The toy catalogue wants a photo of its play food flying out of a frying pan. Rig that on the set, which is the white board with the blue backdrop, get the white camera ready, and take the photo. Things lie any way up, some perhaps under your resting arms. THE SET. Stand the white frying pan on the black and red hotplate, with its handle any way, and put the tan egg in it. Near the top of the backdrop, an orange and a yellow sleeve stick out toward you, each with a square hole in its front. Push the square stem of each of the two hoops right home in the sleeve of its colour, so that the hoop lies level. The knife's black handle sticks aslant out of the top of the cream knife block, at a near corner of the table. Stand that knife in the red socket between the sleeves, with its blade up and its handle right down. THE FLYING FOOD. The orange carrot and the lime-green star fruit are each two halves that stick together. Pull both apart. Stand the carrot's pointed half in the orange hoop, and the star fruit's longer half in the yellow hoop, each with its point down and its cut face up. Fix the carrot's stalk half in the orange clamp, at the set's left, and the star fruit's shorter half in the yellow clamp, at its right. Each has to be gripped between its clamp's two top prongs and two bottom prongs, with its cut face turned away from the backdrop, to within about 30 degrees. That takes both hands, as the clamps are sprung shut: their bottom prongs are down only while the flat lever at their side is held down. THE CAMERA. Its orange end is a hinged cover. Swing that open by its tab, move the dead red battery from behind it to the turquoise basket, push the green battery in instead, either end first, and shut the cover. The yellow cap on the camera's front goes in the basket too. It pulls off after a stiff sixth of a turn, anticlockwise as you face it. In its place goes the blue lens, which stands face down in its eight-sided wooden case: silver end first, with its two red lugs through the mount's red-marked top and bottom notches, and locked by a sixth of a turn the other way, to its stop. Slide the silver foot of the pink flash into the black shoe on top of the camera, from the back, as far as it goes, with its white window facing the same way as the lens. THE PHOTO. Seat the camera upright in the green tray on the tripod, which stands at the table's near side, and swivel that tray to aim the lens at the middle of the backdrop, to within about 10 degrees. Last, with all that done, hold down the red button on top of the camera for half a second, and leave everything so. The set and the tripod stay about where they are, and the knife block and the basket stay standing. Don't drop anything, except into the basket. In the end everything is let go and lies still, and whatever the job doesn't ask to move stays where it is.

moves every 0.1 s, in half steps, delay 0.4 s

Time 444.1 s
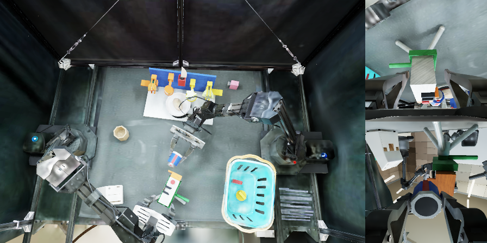C573 R496730278449497414586502449041 L486731240519586548589505454061

L511482501494498493500
L511480501494498493500
L511480501494496493500
L511480501494498493500
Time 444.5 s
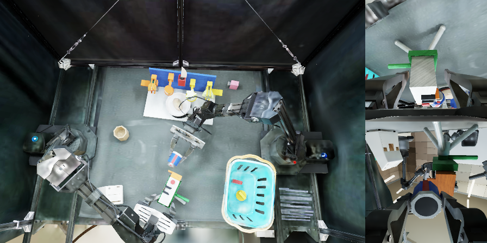C573 R496730278449497414586502449041 L486732241520585548589505454061

L511480501494498493500
L511480501494498493500
L511478501494498493500
L511478501494498493500
L510478499494498493500
L511478501494498493500
L511478501494498493500
L511478501494498493500
L511478501494498493500
L511480501494498493500
L511478503494498493500
L511478501494498493500
L509478502494498493500
L511478501494498493500
L511478501494498493500
L511478501494498493500
L511478501494498493500
L511478501494498493500
L513472501494498493500
L515464502494498493500
L517462502494498493500
L518460499494498491500
L516464500494498491500
L516468498494498491500
L516470498494498491500
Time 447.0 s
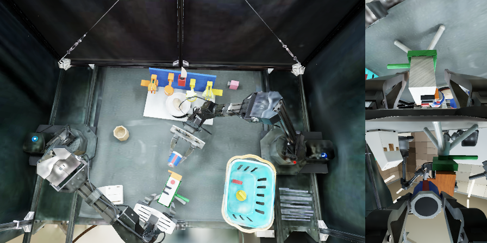C573 R496730278449497414586502449041 L486732241519585548589506454061

L516472500494498491500
L514474498494500493500
L514474498494500493500
L514472498494500491500
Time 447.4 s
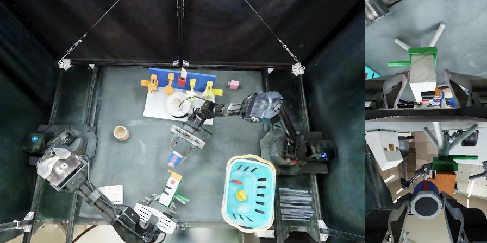C573 R496730278449497414586502449041 L486730241519585548589505455061

L514474498494498491500
L515474500494498491500
L514474498494498491500
L514476498494498493500
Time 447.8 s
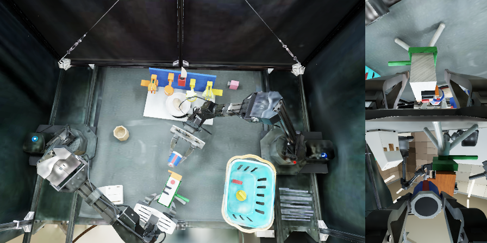C573 R496730278449497414586502449041 L486730241519585549589506455061

L514476498494498493500
L514474498494498491500
L514476497492500492500
L514476498494500493500
L513476501494498493500
L513478501494498493500
L514476498494498491500
L512476499494498493500
L512474499494498493500
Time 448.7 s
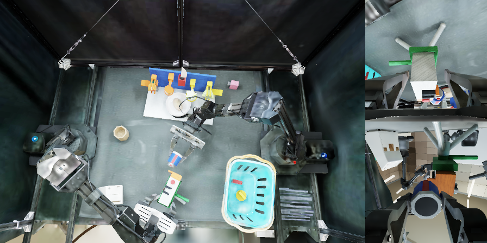C573 R496730278449497414586502449041 L486730241519585549589506455061

L513476501494498493500
L514476497494498491500
L514478498494500493500
L514476498494498491500
L514476497494498491500
L515478500494498493460
L515480500494498493460
L512480499494498493460
L512480499494498493461
L512480499494500493460
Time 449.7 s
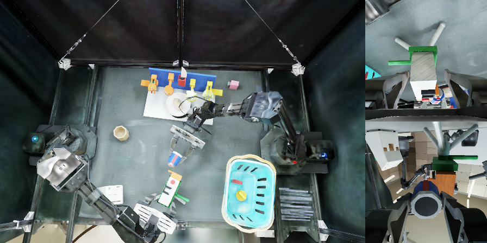C573 R496730278449497414586502449041 L486730241520585549589505455048

L512482499494498493460
L513490501494498493490
L513492501494498493490
L513494501494498493490
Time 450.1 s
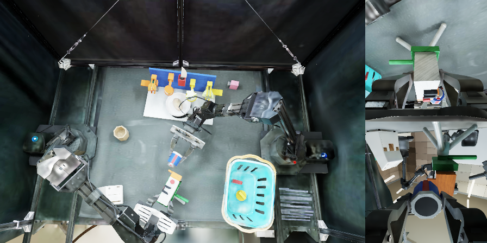C573 R496730278449497414586502449041 L487730241520585548589505455041

L510500499494500493490
L510502499495500495490
L510506499495498495490
L507510502495514495490
L503510505497530495490
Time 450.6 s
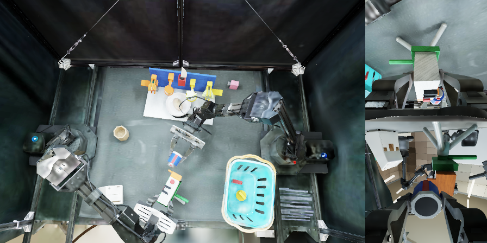C573 R496730278449497414586502449041 L487730241520585548589504455041

L500512508497540497490
L498516507497542497490
L498518509498542499490
L498516509498542499490
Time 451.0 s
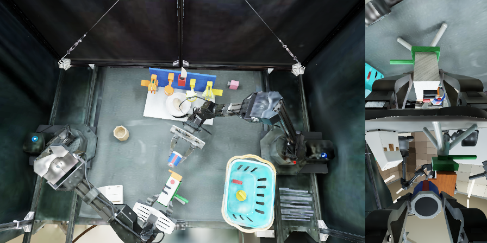C573 R496730278449497414586502449041 L486730241526586545585502447040

L498518509498542499490
L498518509498542499490
L499520511498542500490
L499520511498542500490
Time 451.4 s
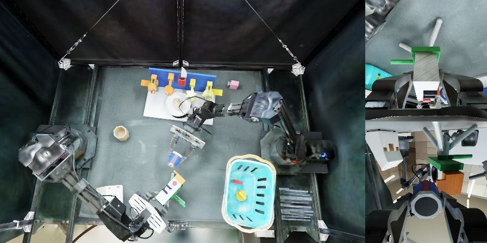C573 R496730278449497414586502449041 L485730243538585536568501426040

L499522513498542500490
L500522515499542502490
L500522516499542502490
L501522520499542502490
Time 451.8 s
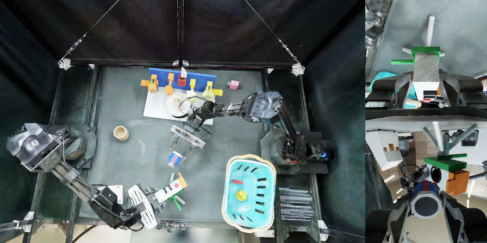C573 R496730278449497414586502449041 L484730244547585525545501411040

L501522520499538502490
L501524520499534502490
L501524518499524502490
L501524520499524504490
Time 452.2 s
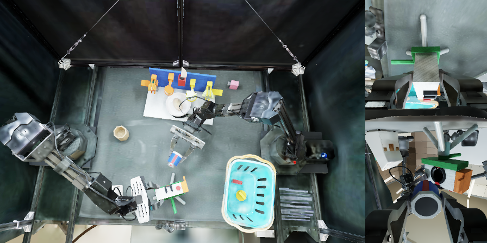C573 R496730278449497414586502449041 L484730246553584511518502402040

L502526522501528504490
L502526522499522504490
L501526520499508504490
L502526516
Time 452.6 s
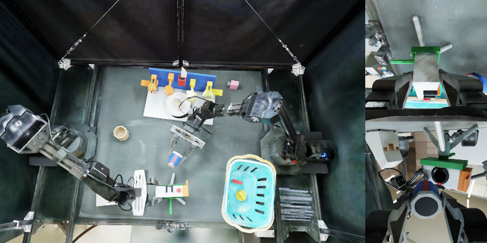C573 R496730278449497414586502449041 L484730248555584500497502400040

L502526516501496506490
L502524516501496506490
L500526515501496506490
L502528516501496506490
